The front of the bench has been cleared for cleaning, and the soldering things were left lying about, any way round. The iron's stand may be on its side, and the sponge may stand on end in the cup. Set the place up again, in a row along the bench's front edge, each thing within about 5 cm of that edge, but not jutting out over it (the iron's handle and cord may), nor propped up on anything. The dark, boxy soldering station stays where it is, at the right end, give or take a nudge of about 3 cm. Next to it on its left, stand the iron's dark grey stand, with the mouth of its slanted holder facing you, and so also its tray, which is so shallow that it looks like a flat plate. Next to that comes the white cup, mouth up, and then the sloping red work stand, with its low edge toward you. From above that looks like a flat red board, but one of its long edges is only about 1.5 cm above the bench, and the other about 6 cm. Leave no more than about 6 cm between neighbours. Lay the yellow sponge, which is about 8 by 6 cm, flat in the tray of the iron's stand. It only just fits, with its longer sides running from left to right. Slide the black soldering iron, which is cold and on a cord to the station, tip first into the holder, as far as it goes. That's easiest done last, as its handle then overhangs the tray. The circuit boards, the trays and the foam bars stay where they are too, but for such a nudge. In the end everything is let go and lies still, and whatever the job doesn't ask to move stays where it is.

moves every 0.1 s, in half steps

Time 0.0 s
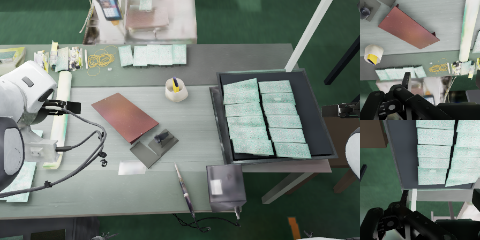C561 R605644333503587549400504500087e584600183 L425641336500587550400498503087e431601184

L498506504498496496500
L497514508497492492500
L494530517494482485500
L491538525490474479500
L488552533487466472489
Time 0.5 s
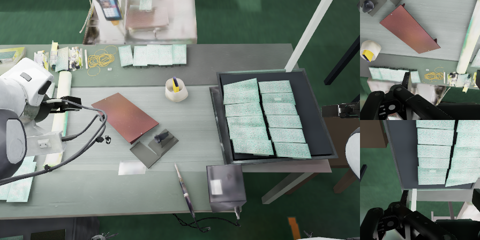C561 R605644333503587549400504500087e584600183 L424646338503589546401509489087e432596188

L485556539486462466489
L485562541484460464492
L485562541484460464500
L485562541484458464500
L485562541486458464500
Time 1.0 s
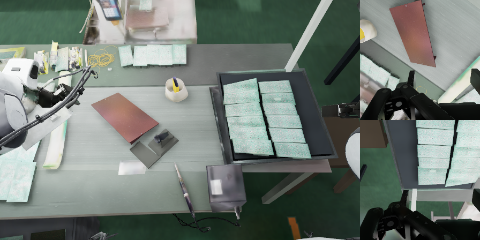C561 R605644333503587549400504500087e584600183 L419664348519591536424537447076e431581210

L487562543486460464489
L487560543486460464489
L485560543484458462492
L485562543484458462500
L485562543486460464500
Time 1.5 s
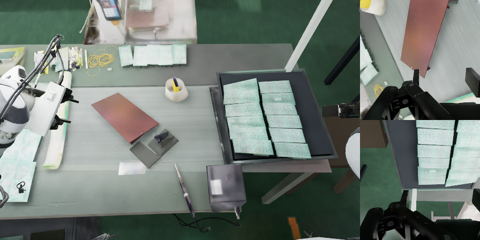C561 R605644333503587549400504500087e584600183 L415681358536587533466546418065e427575234

L487562545486460464500
L485562545486458464490
L483562544486458464490
L485562545486460464492
L485562545486460462500
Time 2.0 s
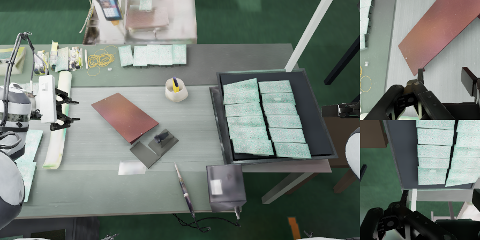C561 R605644333503587549400504500087e584600183 L411698368550578539516536408055e428576262

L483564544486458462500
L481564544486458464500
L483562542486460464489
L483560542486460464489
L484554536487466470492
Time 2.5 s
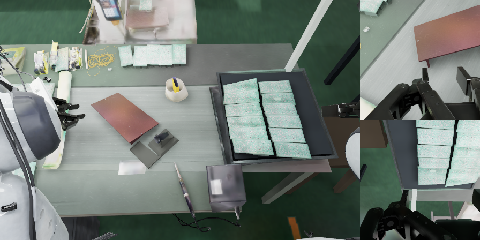C561 R605644333503587549400504500087e584600183 L407713377557567548555513417044e429584286

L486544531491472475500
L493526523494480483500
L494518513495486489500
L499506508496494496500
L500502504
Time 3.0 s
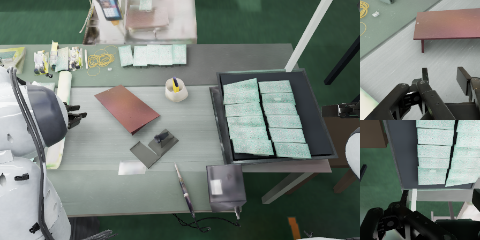C561 R605644333503587549400504500087e584600183 L405720382557562554569499427044e428590294

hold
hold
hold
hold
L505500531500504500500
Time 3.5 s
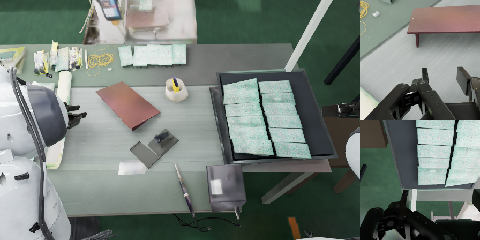C561 R605644333503587549400504500087e584600183 L405720382557562554568500427044e428591295

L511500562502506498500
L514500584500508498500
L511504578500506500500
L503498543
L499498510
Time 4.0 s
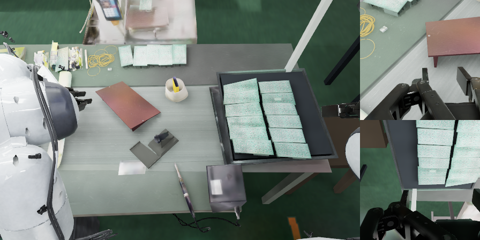C561 R605644333503587549400504500087e584600183 L408720398560561551565500424044e428597302

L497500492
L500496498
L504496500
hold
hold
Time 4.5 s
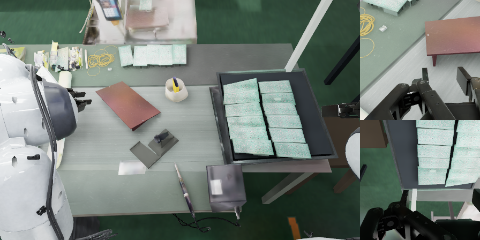C561 R605644333503587549400504500087e584600183 L408720397560561551565500424044e428597302

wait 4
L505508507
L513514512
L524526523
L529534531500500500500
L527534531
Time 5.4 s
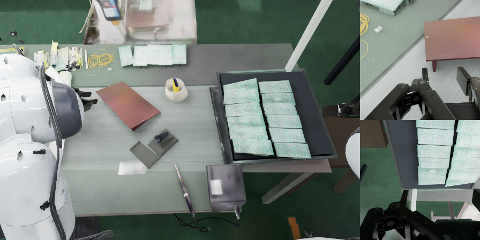C561 R605644333503587549400504500087e584600183 L413725401560562550564499423044e430600305

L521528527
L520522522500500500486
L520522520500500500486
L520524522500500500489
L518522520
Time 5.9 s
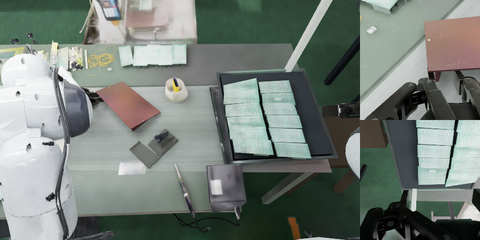C561 R605644333503587549400504500087e584600183 L419731406561562550564499423030e431604309

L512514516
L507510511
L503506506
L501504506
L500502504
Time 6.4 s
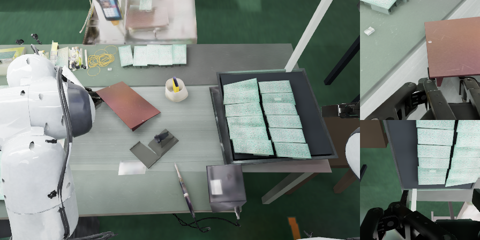C561 R605644333503587549400504500087e584600183 L420733407561562550564499423030e432606310

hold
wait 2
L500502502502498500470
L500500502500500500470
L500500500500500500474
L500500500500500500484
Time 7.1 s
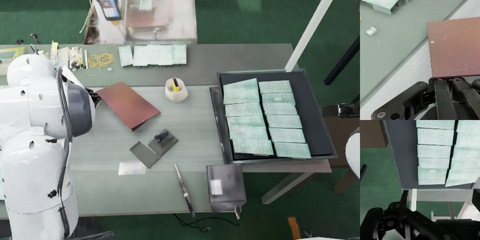C561 R605644333503587549400504500087e584600183 L420733408560562550564500423006e432606310

L502500498500500498493
L502500498500500498493
L502500498500500500493
hold
hold
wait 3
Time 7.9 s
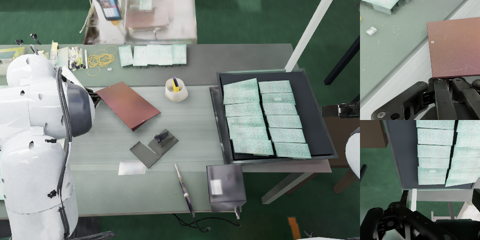C561 R605644333503587549400504500087e584600183 L420733408560562551565500424007e432606310

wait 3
L500494498
L500488498
L496470500
L494450503
L491436509500514498493
L486436515500526498493
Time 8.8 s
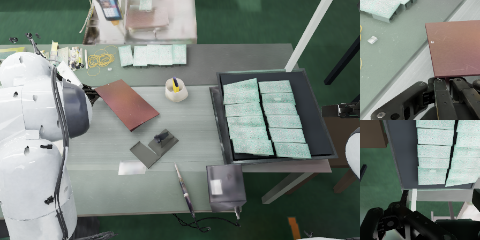C561 R605644333503587549400504500087e584600183 L420726407563563546559501419008e431603308

L491444509499536494492
L492452499499538494491
L504460486498540496490
L508462483500542496490
L513468477498542496490
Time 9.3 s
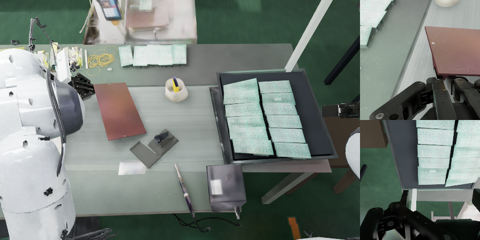C561 R605644333503587549400504500087e584600183 L421718404576562520525500403011e427607310

L513472473498542496490
L514474469498542498490
L520474466498542498490
L525480455496542498490
L526486451496542498490
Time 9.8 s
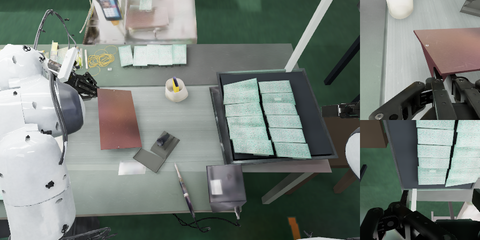C561 R605644333503587549400504500087e584600183 L425715397578562493491501400013e425611313

L526486447496544498490
L526484447496544500490
L529486443496542500490
L525488440498542500490
L525488436498542498490
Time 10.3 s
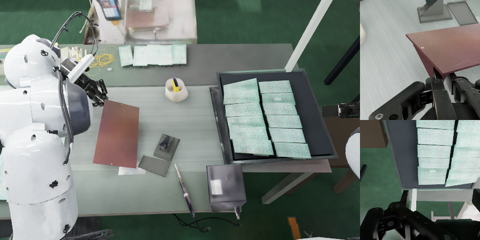C561 R605644333503587549400504500087e584600183 L434715381568562460449501414013e429612314

L526488433498542500490
L526490429498542500490
L527490425498542502490
L523494420498540502490
L521494420498540502490
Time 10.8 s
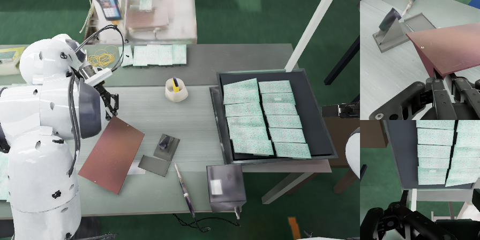C561 R605644333503587549400504500087e584600183 L442715363548561437420501440012e438606311

L520496416498542500490
L520496414500542502490
L518500412500540502490
L515500409500540502490
L510506411500540502490
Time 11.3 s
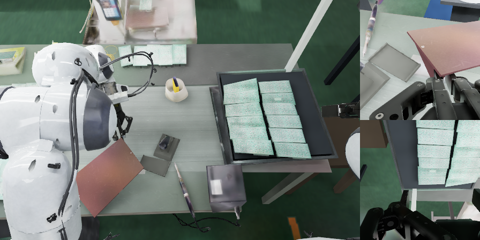C561 R605644333503587549400504500087e584600183 L449717340520561424403501475011e446597302

L508510412500540502490
L506512428500534502490
L501514442500528502490
L496512467502518502490
L494508481502512502490
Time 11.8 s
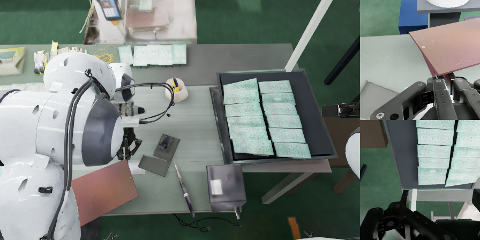C561 R605644333503587549400504500087e584600183 L452721325500561421400500500010e450592296

L494500497
L492496501
L492494503
L492494503
L492494503
L492494503
L494494503
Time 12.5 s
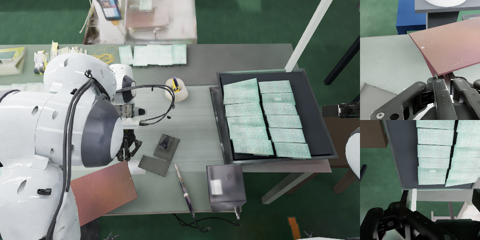C561 R605644333503587549400504500087e584600183 L451722324499562421400500502009e450592295

L498496502
hold
hold
L500500502498496500490
L502504502498494500490
L504510504500488500490
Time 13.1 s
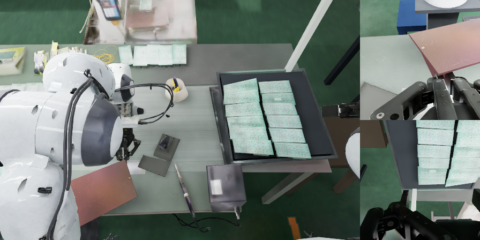C561 R605644333503587549400504500087e584600183 L451722324500561421400499499009e450592296

L506514503500484500490
L508516503500482498491
L508516503500484498491
L507518505500484500491
L507516505500484500492
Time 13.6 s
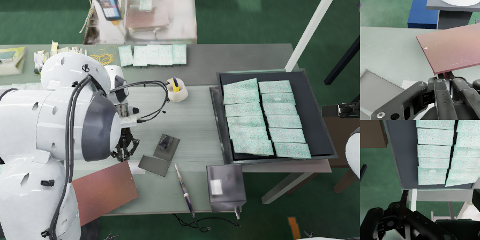C561 R605644333503587549400504500087e584600183 L451724325509561421401499487008e449594298

L507516505502482498492
L507516505502482498492
L509516505502484498493
L509518505500484500493
L509522505502488500493
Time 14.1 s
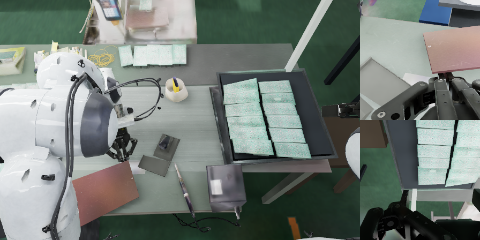C561 R605644333503587549400504500087e584600183 L452727326520561423403499474006e447595299

L509524505502492498493
L508522503
L508522501
L506522501
L506522501
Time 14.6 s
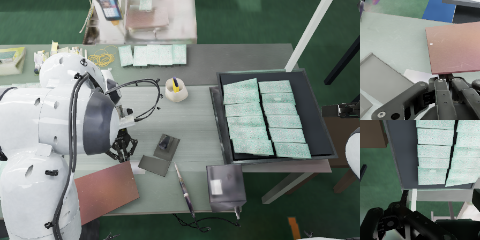C561 R605644333503587549400504500087e584600183 L452729326522560423404499472006e447596301

L506520501502498500524
L504518500502498500524
L504516500502498500523
L504510500502498498513
L504510502
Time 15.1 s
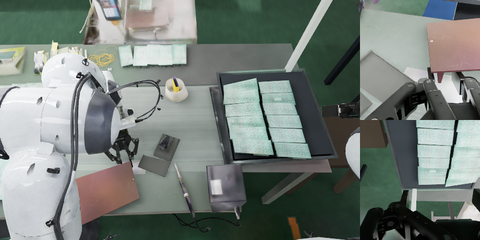C561 R605644333503587549400504500087e584600183 L453731326522561424404499471030e447597302

L502508498
L502504500
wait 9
L498496504
L497492510
L493482523
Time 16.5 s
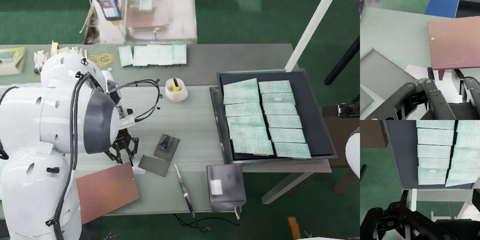C561 R605644333503587549400504500087e584600183 L453731328523561425404500471030e447597302

L488472531
L460466530
L437466521500500502500
L407476499502498502500
L394482480504498502500
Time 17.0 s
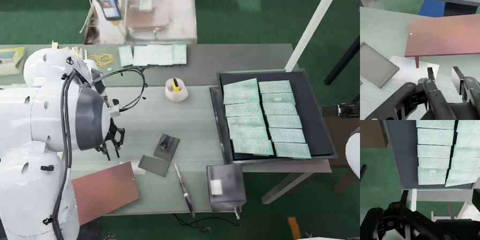C561 R605644333503587549400504500087e584600183 L441724333523562425405499470030e443596302

L387490467
L385492465504498500500
L387494467
L391494465504498502500
L411496470
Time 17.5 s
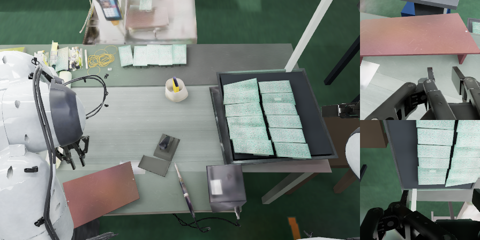C561 R605644333503587549400504500087e584600183 L409722324525564428406500467030e433593299

L429496474504500502500
L452498482
L467498488
L487498494
L496498498
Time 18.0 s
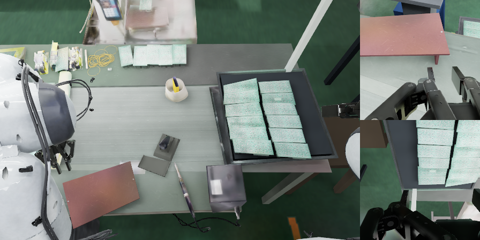C561 R605644333503587549400504500087e584600183 L399722321525566429406500467030e429593298

hold
hold
L501506488
L505514478
L508526467500498500500
L511530461
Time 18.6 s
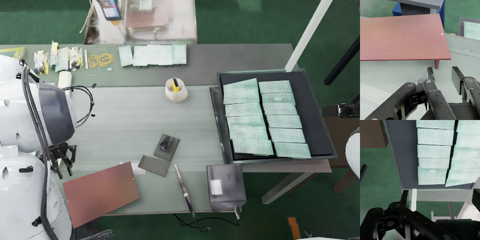C561 R605644333503587549400504500087e584600183 L400725317525565428406499467030e430593298

L512530463
L512526469
L511522475
L511522475
L508518481
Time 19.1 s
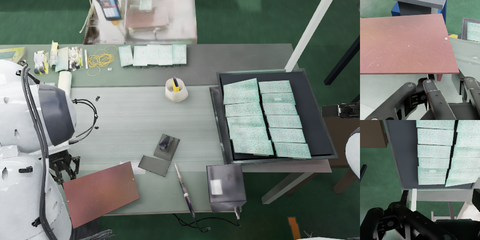C561 R605644333503587549400504500087e584600183 L402732309525565429406499466030e430593298

L508512487
L502504496
hold
hold
hold
